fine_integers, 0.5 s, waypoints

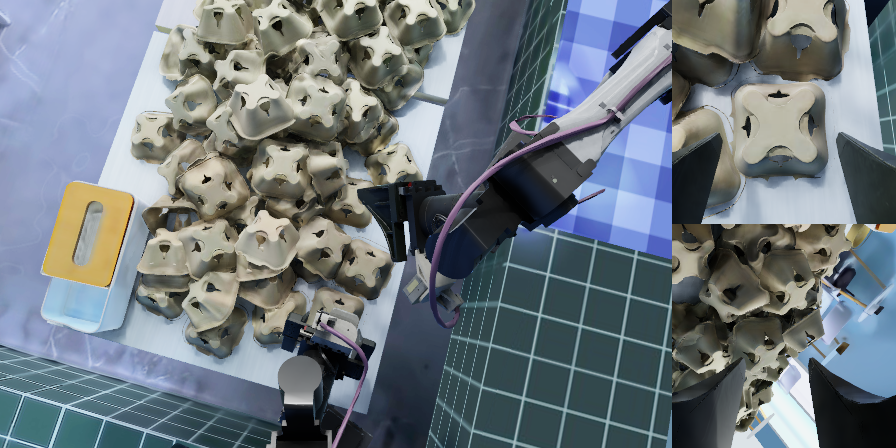R 167 -103 230, 61 34 -72, 46 58 67, 48. L 114 84 60, 23 -79 -56, -96 -27 -1, 87. Camera 125 58 919, 10 -14 -99, -82 -58 0
16687,-10274,23049,9617,23574,8070,4793,11428,8365,5977,18900,-14332,10055,8700

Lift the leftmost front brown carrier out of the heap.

16684,-10283,23080,9620,23569,8087,4832,11769,7272,2721,19290,-14257,9770,8700
